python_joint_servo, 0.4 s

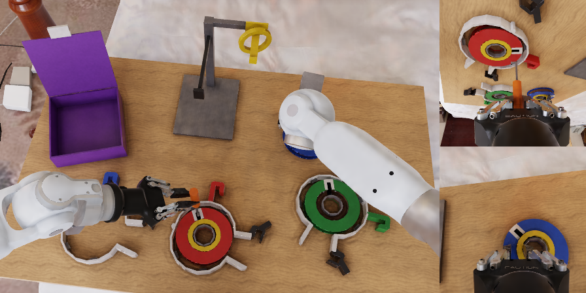R joints 27 66 -76 68 143 -26 53, 693 -131 131, 43 -4 -90, -10 -100 -1, 24. L joints -25 -16 73 -122 110 -22 -14, 431 68 238, 37 -71 -60, 89 46 1, 17. Camera 151 -32 1072, 44 7 -90, 17 -99 0
right.servo_j([0.467, 1.146, -1.318, 1.190, 2.493, -0.449, 0.920])
right.gripper.move(0.024)
left.servo_j([-0.445, -0.282, 1.276, -2.123, 1.928, -0.389, -0.247])
left.gripper.move(0.017)

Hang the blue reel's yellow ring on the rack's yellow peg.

right.servo_j([0.469, 1.147, -1.320, 1.188, 2.494, -0.451, 0.918])
right.gripper.move(0.000)
left.gripper.move(0.000)
